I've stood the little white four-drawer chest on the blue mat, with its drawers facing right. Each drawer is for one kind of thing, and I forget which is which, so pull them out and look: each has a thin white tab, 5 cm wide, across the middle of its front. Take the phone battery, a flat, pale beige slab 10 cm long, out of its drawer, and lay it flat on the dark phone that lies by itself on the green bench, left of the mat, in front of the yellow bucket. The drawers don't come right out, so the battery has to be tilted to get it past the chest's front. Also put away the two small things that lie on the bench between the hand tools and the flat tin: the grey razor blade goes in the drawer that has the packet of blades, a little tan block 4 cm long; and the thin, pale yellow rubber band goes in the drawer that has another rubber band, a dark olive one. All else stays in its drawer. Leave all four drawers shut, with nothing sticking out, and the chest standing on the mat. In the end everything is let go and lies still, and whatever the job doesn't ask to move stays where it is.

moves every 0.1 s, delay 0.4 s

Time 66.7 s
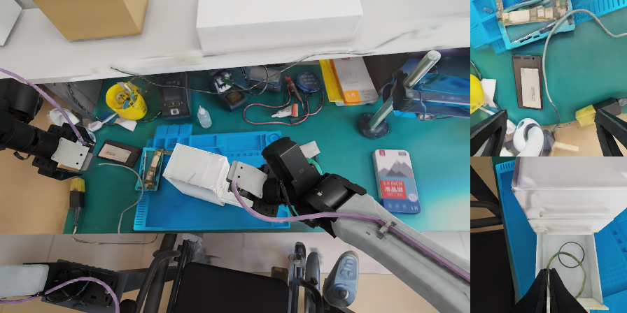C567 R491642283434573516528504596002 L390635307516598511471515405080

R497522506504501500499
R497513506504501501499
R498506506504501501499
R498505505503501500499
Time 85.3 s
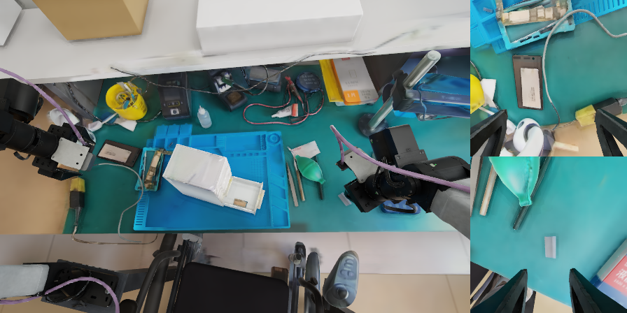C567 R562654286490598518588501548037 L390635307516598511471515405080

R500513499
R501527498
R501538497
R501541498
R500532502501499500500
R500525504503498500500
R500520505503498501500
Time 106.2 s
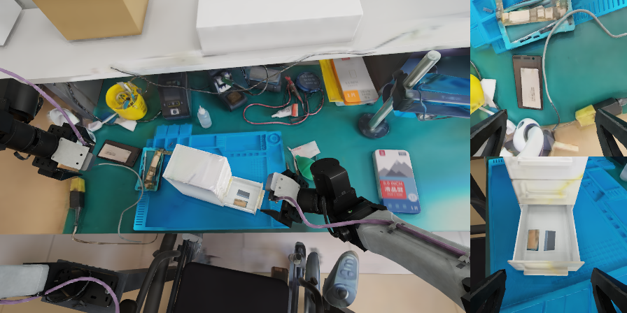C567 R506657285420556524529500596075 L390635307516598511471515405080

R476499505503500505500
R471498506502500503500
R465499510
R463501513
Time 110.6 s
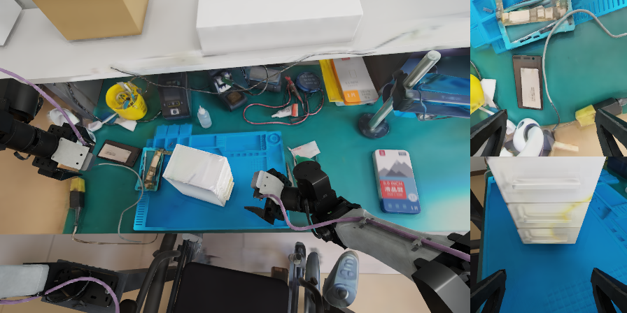C567 R496659287416548525529502596075 L390635307516598511471515405080

hold
hold
hold
hold
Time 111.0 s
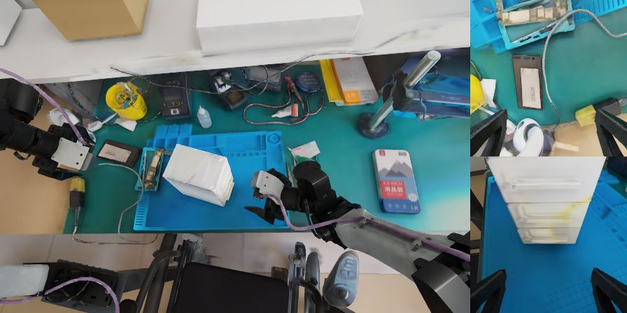C567 R496659287416548525529502596075 L390635307516598511471515405080

done
